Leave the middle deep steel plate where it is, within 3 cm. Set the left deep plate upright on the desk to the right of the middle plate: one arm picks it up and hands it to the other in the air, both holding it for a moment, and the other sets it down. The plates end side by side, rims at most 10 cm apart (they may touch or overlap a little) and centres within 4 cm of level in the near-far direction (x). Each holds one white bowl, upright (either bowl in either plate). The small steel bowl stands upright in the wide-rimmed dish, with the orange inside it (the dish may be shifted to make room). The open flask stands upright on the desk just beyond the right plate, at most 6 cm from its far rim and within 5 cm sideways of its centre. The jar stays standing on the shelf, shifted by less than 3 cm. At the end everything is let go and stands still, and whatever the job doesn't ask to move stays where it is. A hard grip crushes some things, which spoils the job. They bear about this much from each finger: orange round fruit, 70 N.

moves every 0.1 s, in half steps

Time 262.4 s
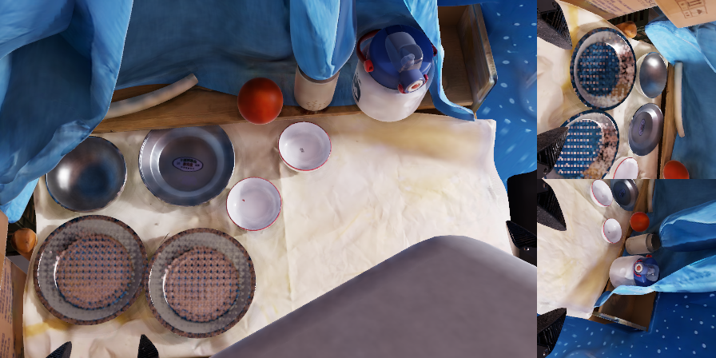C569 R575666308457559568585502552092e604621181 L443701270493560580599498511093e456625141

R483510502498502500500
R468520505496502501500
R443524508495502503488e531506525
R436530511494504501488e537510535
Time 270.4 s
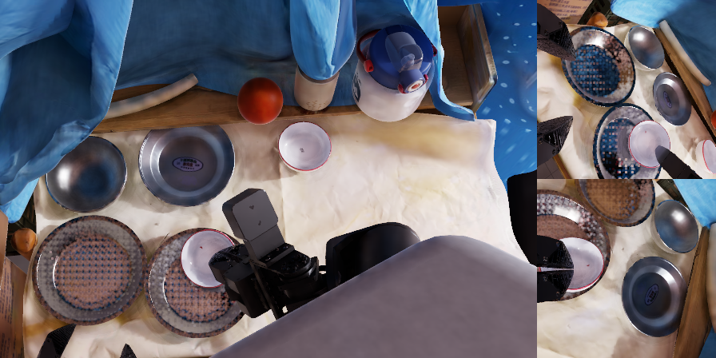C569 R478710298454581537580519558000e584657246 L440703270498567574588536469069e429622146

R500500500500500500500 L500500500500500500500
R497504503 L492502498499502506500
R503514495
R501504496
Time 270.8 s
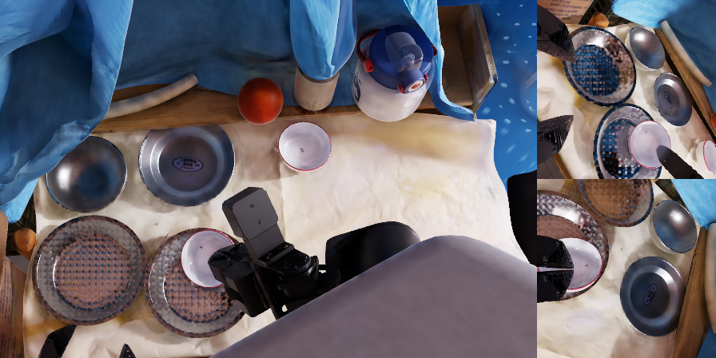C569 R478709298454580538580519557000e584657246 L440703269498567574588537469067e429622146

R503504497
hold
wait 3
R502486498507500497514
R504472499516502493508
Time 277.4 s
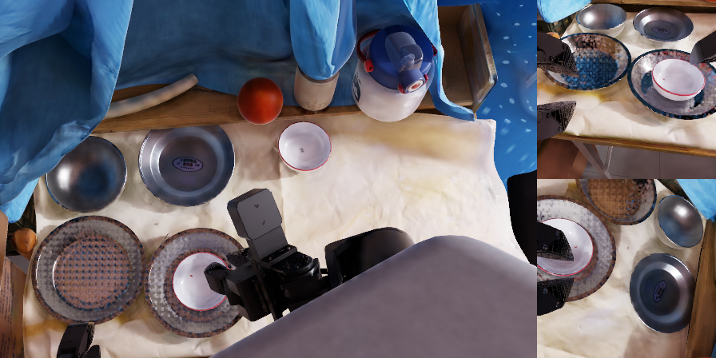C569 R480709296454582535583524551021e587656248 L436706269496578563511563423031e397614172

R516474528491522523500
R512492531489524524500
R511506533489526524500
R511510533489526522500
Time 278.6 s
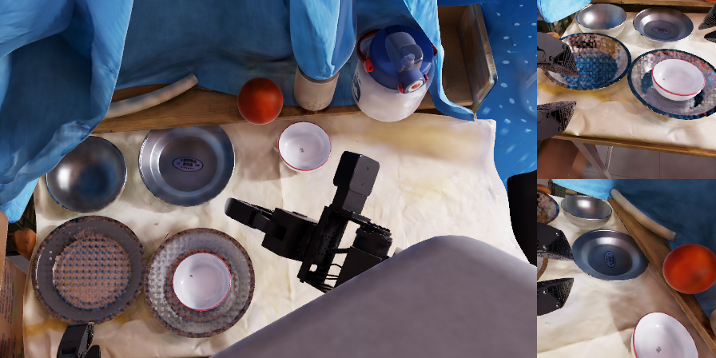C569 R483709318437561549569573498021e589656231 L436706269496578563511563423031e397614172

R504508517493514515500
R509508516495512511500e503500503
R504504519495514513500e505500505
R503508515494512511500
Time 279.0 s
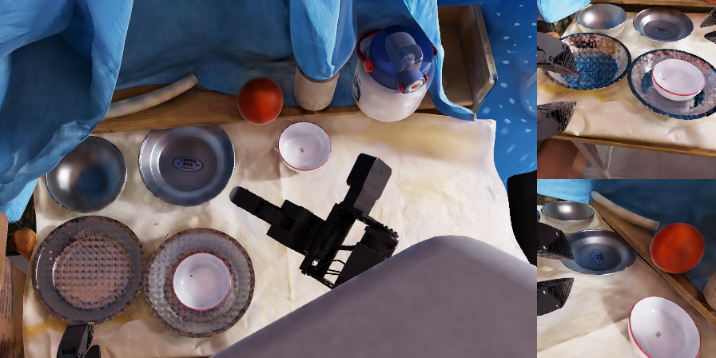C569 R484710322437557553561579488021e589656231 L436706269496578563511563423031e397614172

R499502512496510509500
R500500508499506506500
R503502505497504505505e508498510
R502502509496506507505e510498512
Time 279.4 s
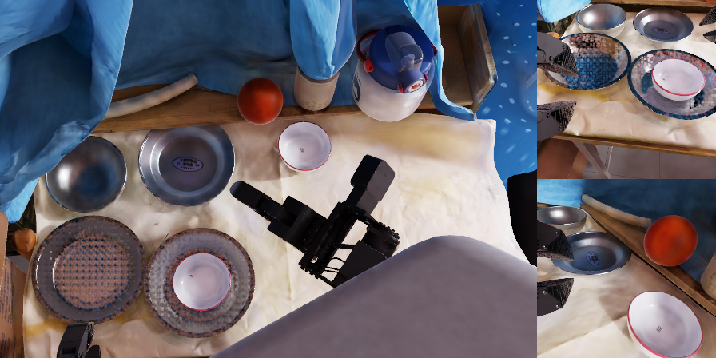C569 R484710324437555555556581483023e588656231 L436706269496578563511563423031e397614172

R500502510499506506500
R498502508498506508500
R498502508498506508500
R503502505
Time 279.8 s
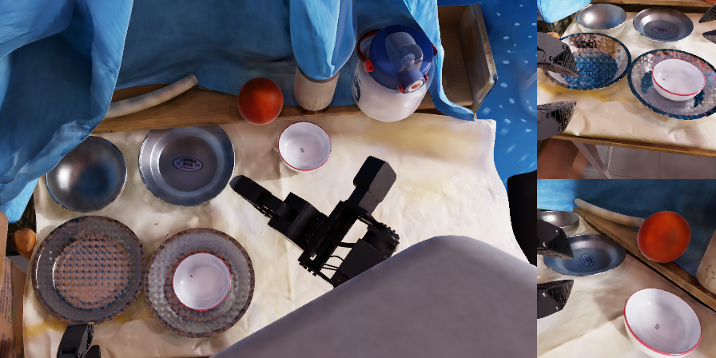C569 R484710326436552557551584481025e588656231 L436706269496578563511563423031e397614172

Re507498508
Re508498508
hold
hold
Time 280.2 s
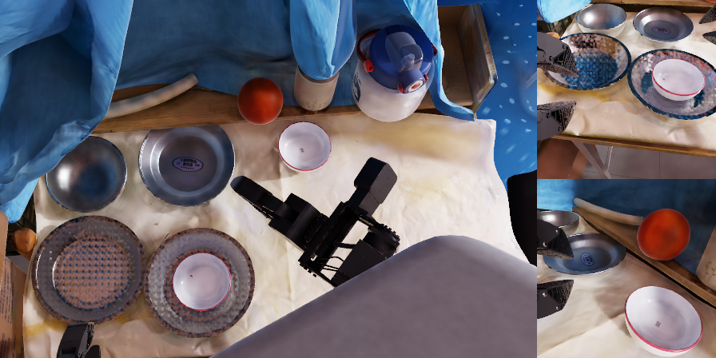C569 R484711326436552557551584480025e589656232 L436706269496578563511563423031e397614172

hold
hold
hold
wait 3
R496510509
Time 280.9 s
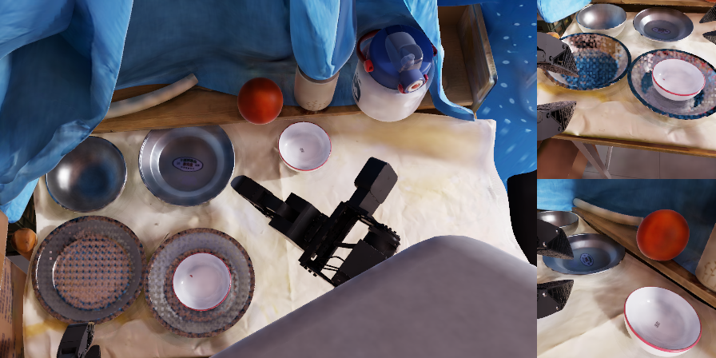C569 R484711326436552557551584480025e588656232 L436706269496578563511563423031e397614172

R493518521502500502500
R481526529
R473530531
R472522525e479504538
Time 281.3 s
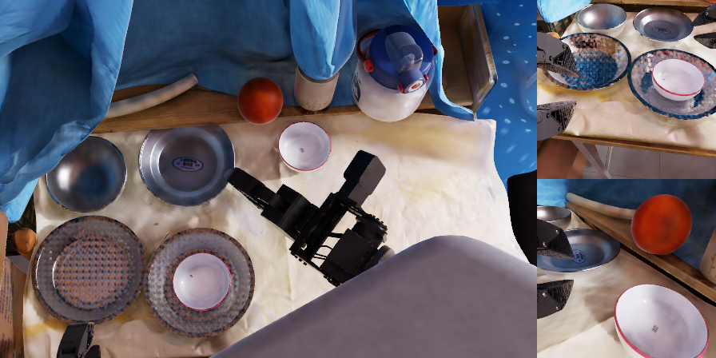C569 R481716331436551557550584480026e584657237 L436706269496578563511563423031e397614172

R480514518e490500535
R488508508500498498474
R496504501500500500474
R500502500500500500482
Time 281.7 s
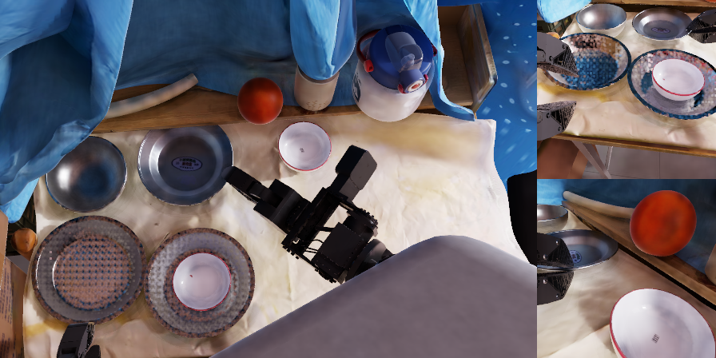C569 R479716333436551557550585481004e583658241 L436706269496578563511563423031e397614172

R500504498
R502506498
R502506498
R506496491
R509486486
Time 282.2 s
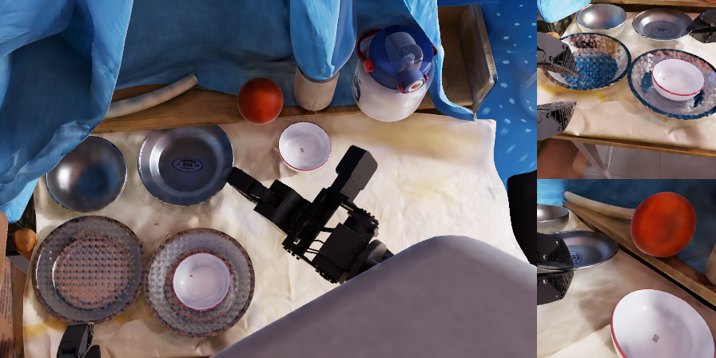C569 R479716332436551557550584481003e584657240 L436706269496578563511563423031e397614172

R513488480
R512494482
R512498484
R511498488e520494500
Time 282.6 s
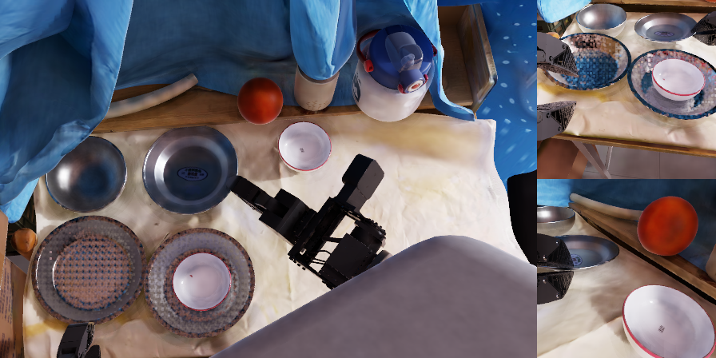C569 R481715329436551557550584480003e586657237 L436706269496578563511563423031e397614172

R508502492e519496506
R502504492
R500506492
R504510493
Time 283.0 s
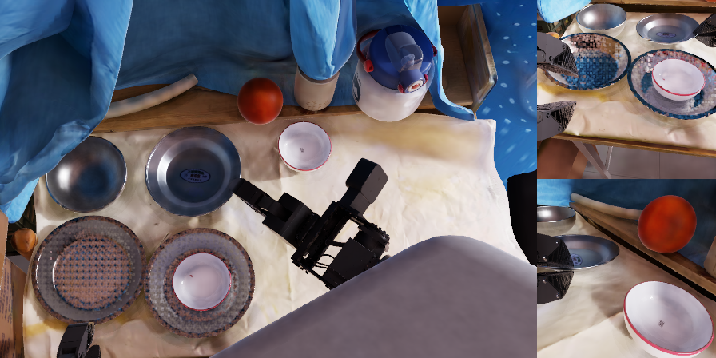C569 R482715328436551557550585481003e588656238 L436706269496578563511563423031e397614172

R504512491
R504512491
R504510493498500498520
R504508493498500498520
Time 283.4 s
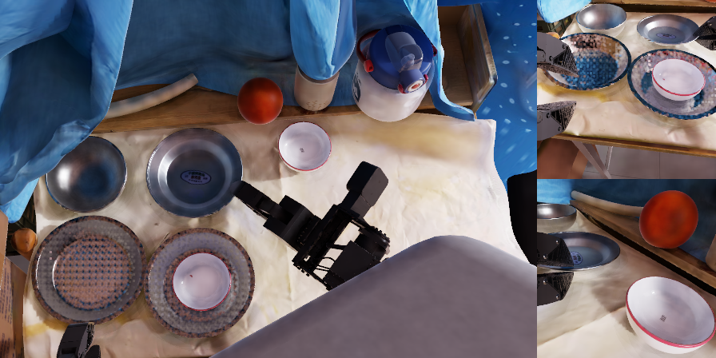C569 R482717327436551557550584480010e589656238 L436706269496578563511563423031e397614172

R501502496500500500516
R500498500502500500507
hold
hold
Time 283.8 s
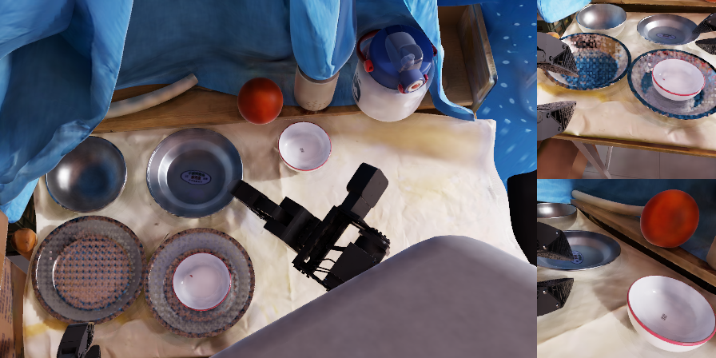C569 R483717327436551557550584481021e589656237 L436706269496578563511563423031e397614172

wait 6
R510492490 L498512510500500502500
R523482480 L498524518
R535472469501496496500 L498532526500500502500
R543460464501494494500 L497534530
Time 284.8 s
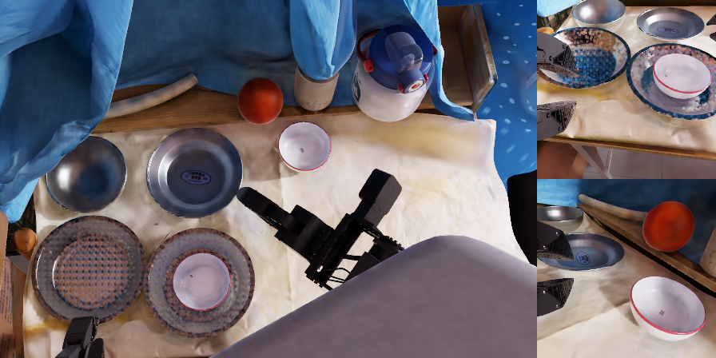C569 R487712322436552557552584483022e595654235 L436711272495579562510562422031e400620173

R535464469501496494500 L496526526502500502500
R532460468503490488500 L498520520
R534452466504484482500 L500518516
R529454480505486487500 L499512512
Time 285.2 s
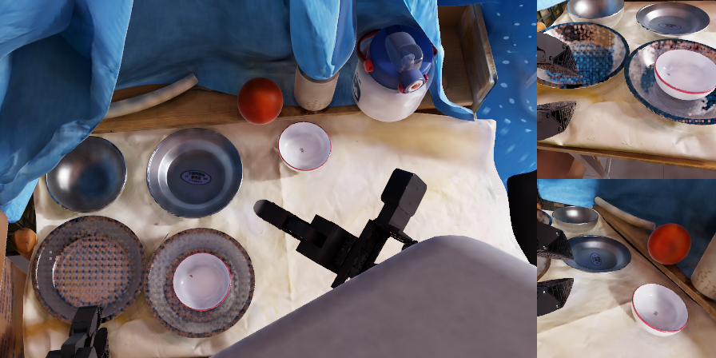C569 R494704315436557552561579489022e606649233 L436715276494578562509563423031e403625174

R526454475505486487505 L498504508500500502469
R532452466506484481505e546470504 L500504500500500502469
R526456475507486485500e536474502 L500500500500500500479
R526456477505486485500 L500502500500500500495
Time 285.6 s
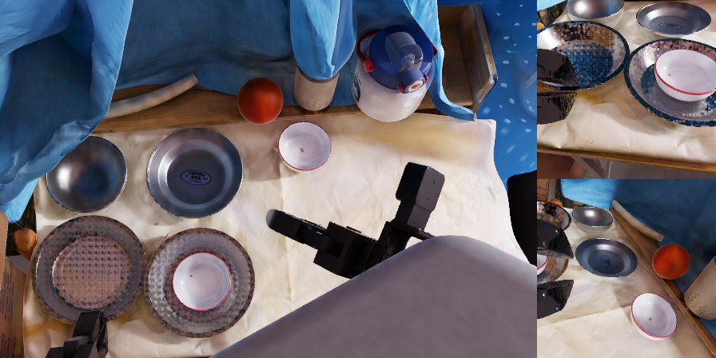C569 R499697309437561548569572497026e614644235 L436715277494578562509562422006e403626174

R533452470506484481500 L500500500500500500495
R523454478507488487500 L500500500500500500495
R518466482504490491500
R519470480503488488500
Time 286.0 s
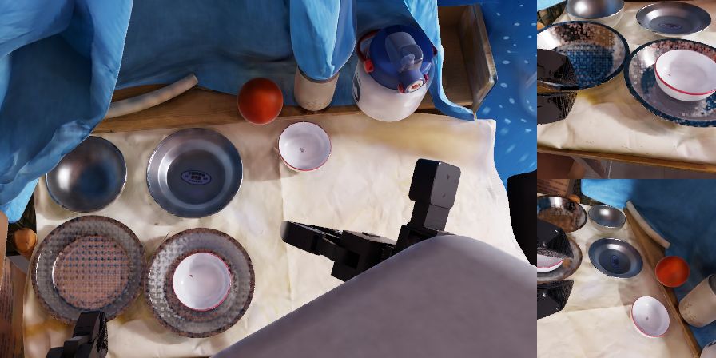C569 R505688303440567544577564507026e622637238 L436715277494578562509562422006e403625174

R514480493502494492500 L500486500
R503490503 L502470500
R501496504 L505456503
R499496504 L505452507
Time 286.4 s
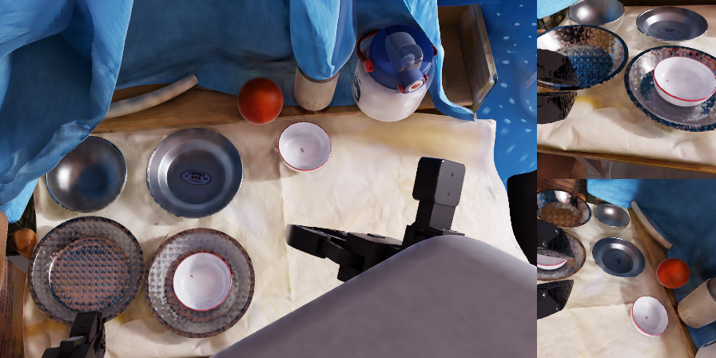C569 R506687302441568543578562509026e623636239 L436710276494579561509562422006e402623174

R501496504 L503460507
R501498504 L503468507
R499498504 L501474506
L501478504
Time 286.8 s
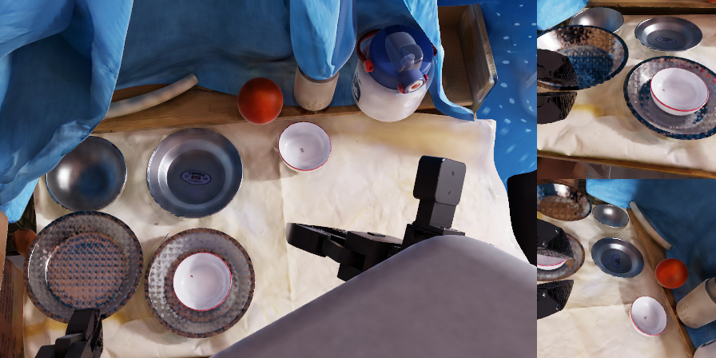C569 R506686303441568543578562509026e623636239 L437705276494579561509562422006e400621175

L499480504
L501482504
L501484506
L501484504
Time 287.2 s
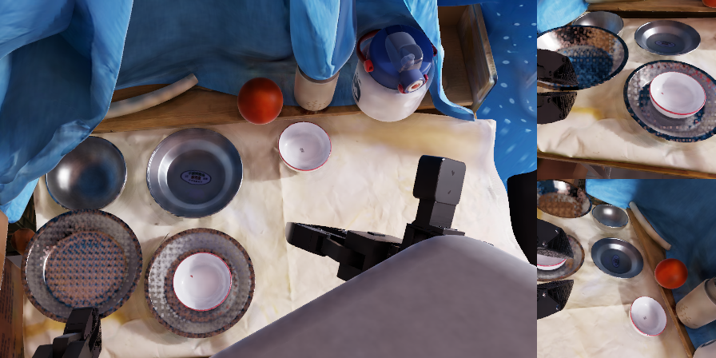C569 R506686303441568543578562509026e623636239 L437703276494579561509562422006e399620175

L499482504
L499484506
L499490506
L499494504
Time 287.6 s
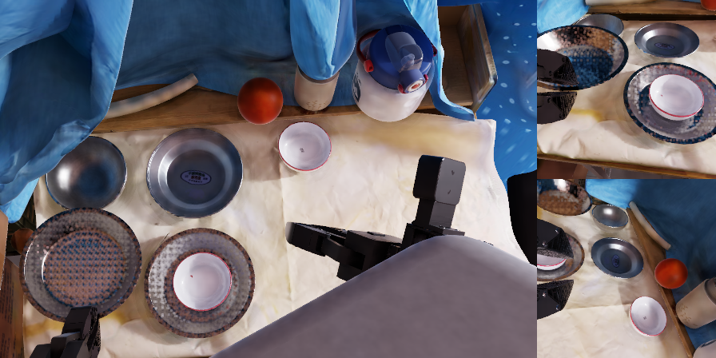C569 R506686303441568543578562509026e623636239 L437701276494579561509562422006e399620175

L499494506
L499494506
L499494504
L502496502
hold
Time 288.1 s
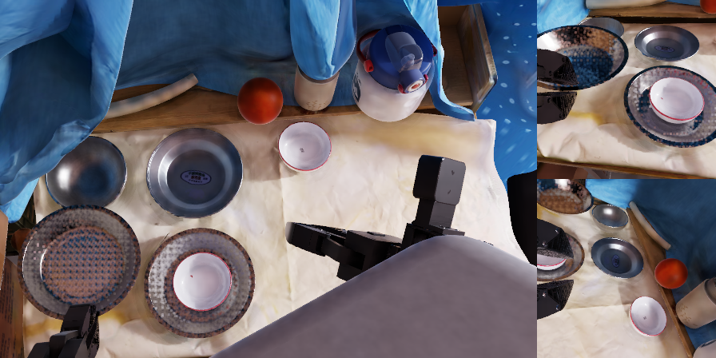C569 R506686303441568543578562509026e623636239 L437700277494578562509563422006e399620175

hold
hold
L521498505500508498495
L543494509499516496495
L559492513499522496495
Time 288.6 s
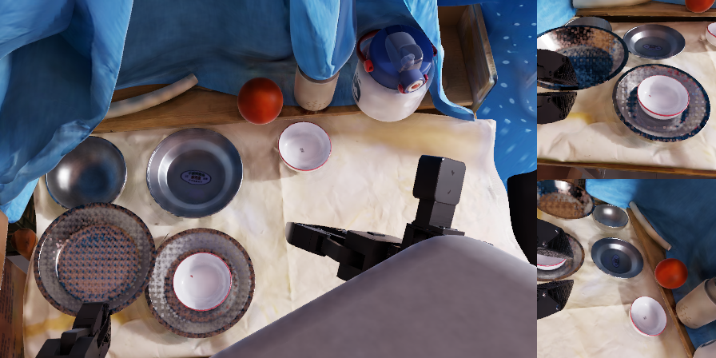C569 R506686303441568543578562509026e623636239 L443700278500579562504562422006e399620176

L568488517501524494495
L568490517501522494495
L566490516501522494495
L568490517501524494495
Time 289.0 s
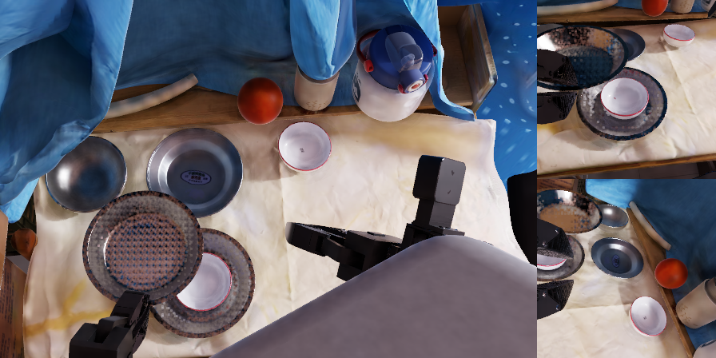C569 R506686303441568543578562509026e623636239 L457698281514578561494562422006e399623178

L568490517499524494495
L540494513501514496495
L536494512501512496495
L547498510499516496495
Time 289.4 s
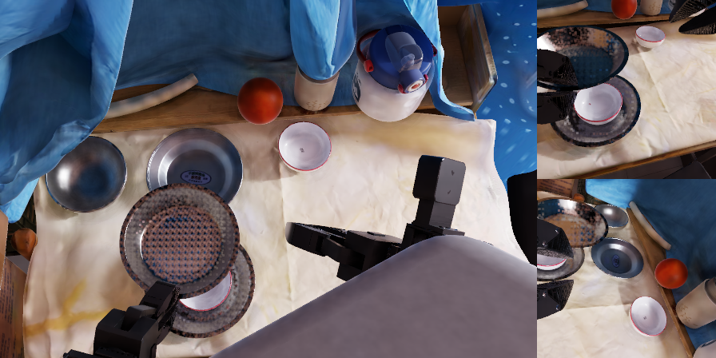C569 R506686303441568543578562509026e623636239 L466696283523577559487563423006e400626181

L548494513501516496495
L537496510500512498495
L529496506500510498495
L523498507500508498495
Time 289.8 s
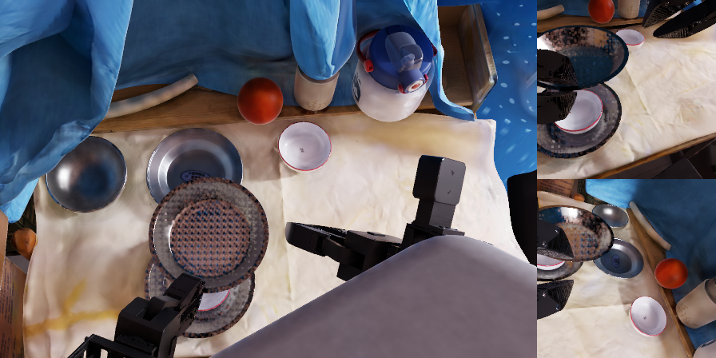C569 R506686303441568543578562509026e623636239 L474695285530577557481563425006e402629183

L518500504498506498495
L516500503498506498495
L514500503
L514500503500504500495
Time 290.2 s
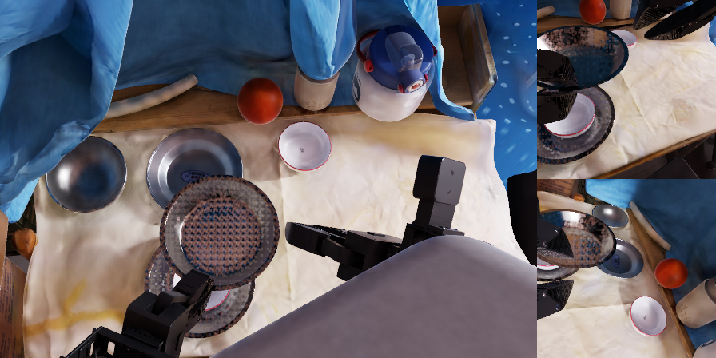C569 R506686303441568543578562509026e623636239 L478695286534576555478563425006e403631185

L516500501500506498495
L514500503
L506500501
hold
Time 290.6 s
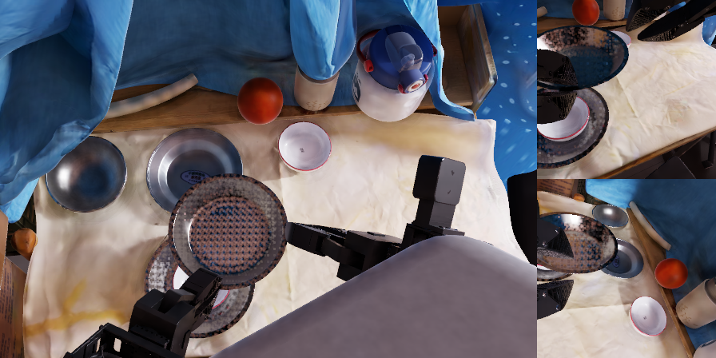C569 R506686303441568543578562509026e623636239 L480694287535576555477564426006e403632186

hold
hold
R494510509
R488522518
R485524521
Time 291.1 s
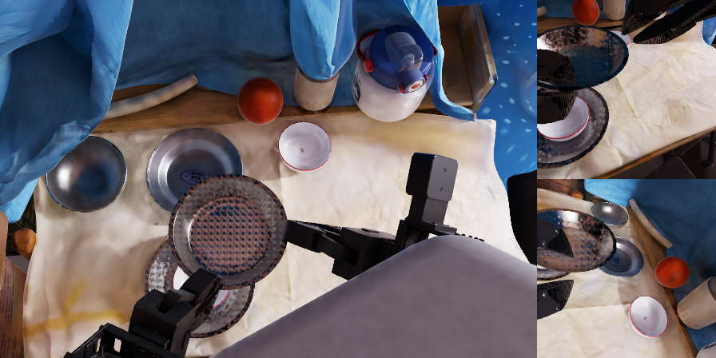C569 R504689305441568543578562509026e621638240 L480694286535576555477563426006e403632186

R486520519
R486516515
R487514512
R492508507
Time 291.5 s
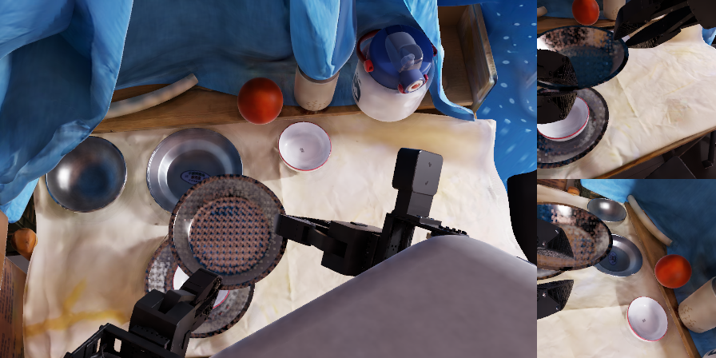C569 R502693307441568543578562508026e618641241 L480694286535576554477563426006e403632186

R495504505
R495504505
R493506505
R493508505
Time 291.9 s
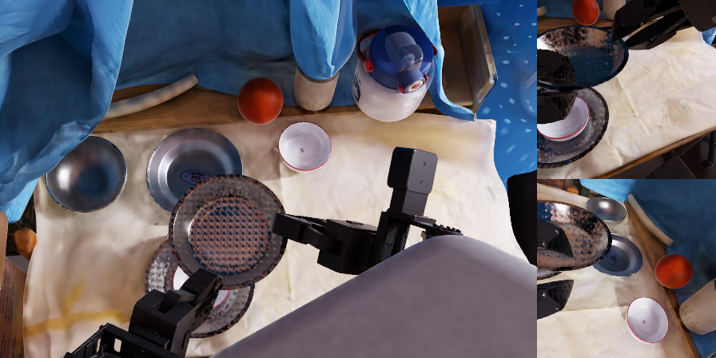C569 R501694308441568543578562509026e616642242 L480694286535576554477563426006e403632186

R492506507
R492506507
R495504505
R498502502500500502474
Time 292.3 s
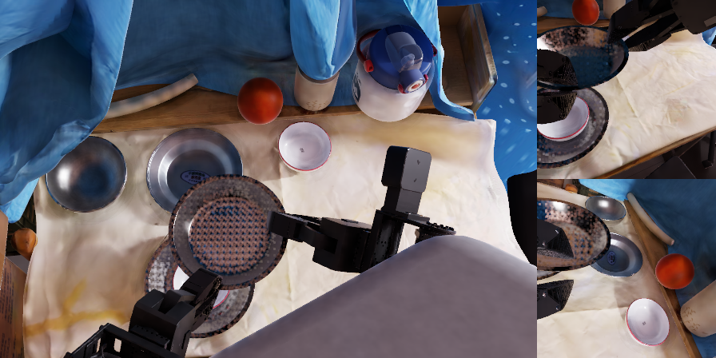C569 R499695309441568543578562508026e615643242 L480694286535576554477563426006e403632186

R500498500500500502474
R502500500500500500482
R502500502500500500492
R502498502500500500492
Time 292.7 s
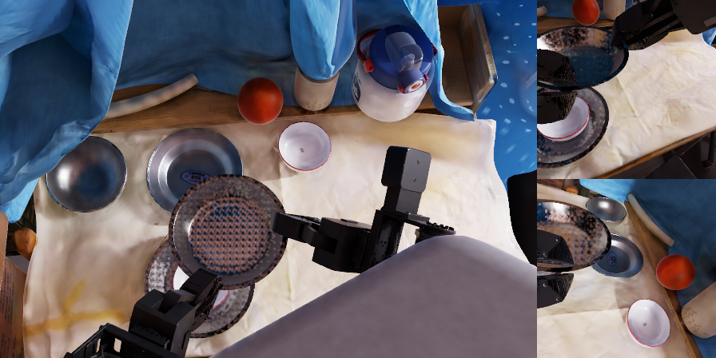C569 R499695309441568543578562509009e615643242 L480694286535576555477563426006e403632186

R502498502500500500492
R502498502
hold
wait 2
L500500500500502500523
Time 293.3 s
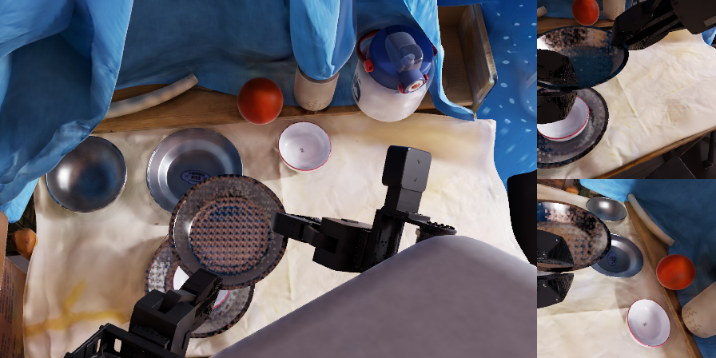C569 R499695309440568543578562509009e615643242 L480694286536576554477564426007e403632186

L500500500500502500523
L498502502500500500519
L498500502500500500507
hold
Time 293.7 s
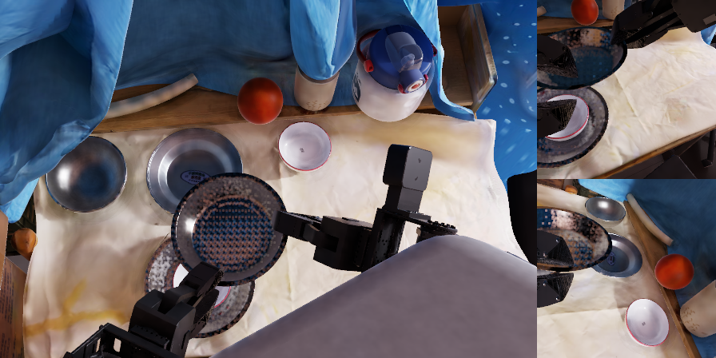C569 R500695309441568543578562508008e615643242 L480695286536576554477563426027e403632186

hold
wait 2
L495490493
L489478485
L483464474
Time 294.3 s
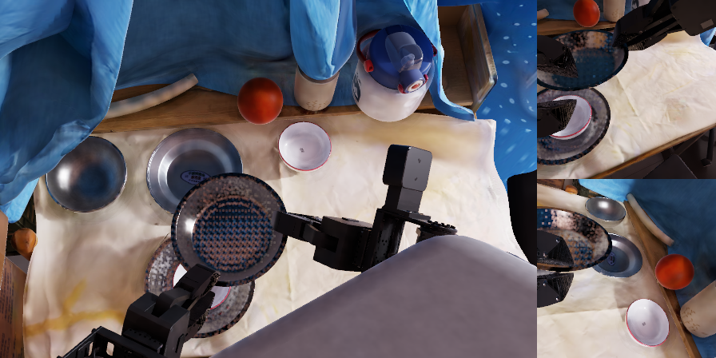C569 R499695309441568543578562508008e615643242 L478691285536576554477564426027e400628185

L479454467
L482460469
L487470475
L495486485
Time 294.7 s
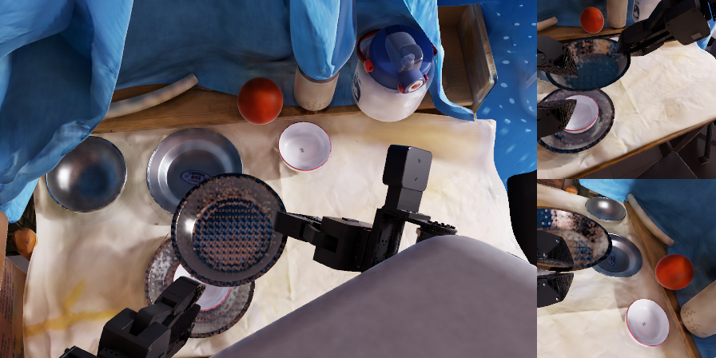C569 R499695309441568543578562508008e615643242 L475684279536576554477564426027e395618183

L499496494
hold
hold
R519504496502500502493 L494504509501490496500
R536508494 L488508518500482490500
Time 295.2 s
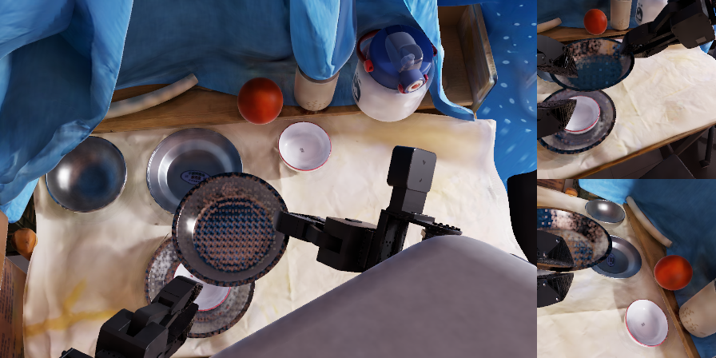C569 R501695309440567543577563509008e618641242 L474684280535575556481564426027e395619182

R561516491502500502493 L483514523501476486500
R570514491501500504493 L478514526501474488500
R568516488500500502493 L484514519498478489500
R566516488499500504493 L485512521501480488500
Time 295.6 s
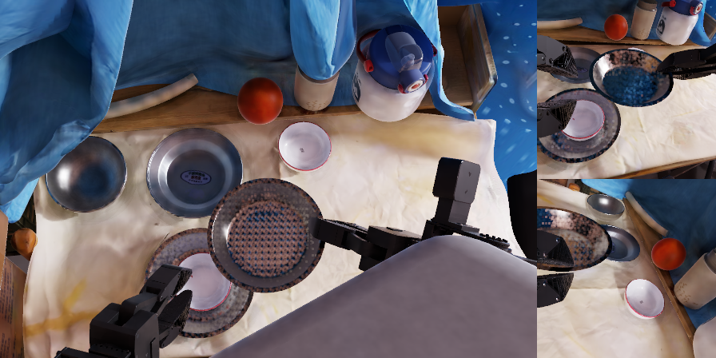C569 R513697307437564544574566510008e627631239 L471686285532572562500566425027e399623180

R570516487501500504493 L483514523501478488500
R574522488500502502493e538446478 L481514522500478490500
R567536486500500502493e524464476 L482514525501476486500
R562548489 L478516528501472484500
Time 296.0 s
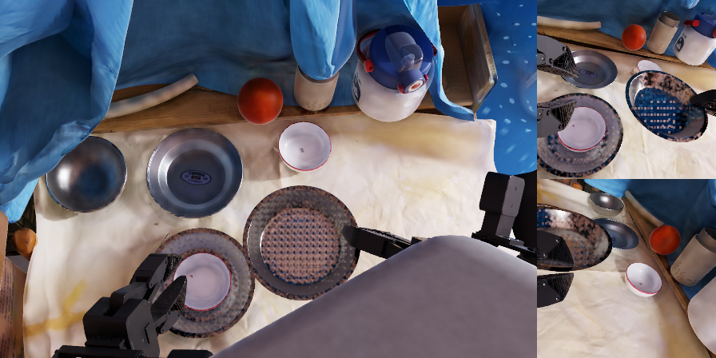C569 R526701305434561545572569511008e634622235 L467689291528568568518566427027e404628178

R549544492 L481512520500478490500
R525552497500502500493 L483512523501476488500
R508564500 L479516532501470484500
R503548497 L484514519500480490500
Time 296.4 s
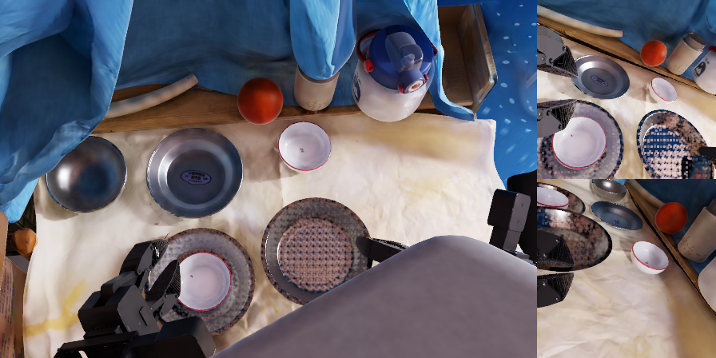C569 R531712304435561545572569511008e632624233 L463691296522565573537564432027e411635176

R500530500 L483512521500480490500
R500530502 L477516530501472484500
R500524498498500500514 L474518535502466482500
R500508498498500500513 L472518535502466482500
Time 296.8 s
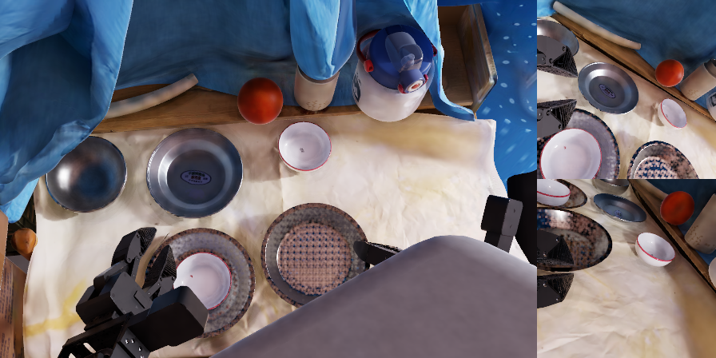C569 R531717304435561545572569511012e630627232 L459694301514563577556559442027e420642175

R502500502500500500510 L476516536502466480500
L471516537502466482500
L473516537502466482500
L473518537502466482500
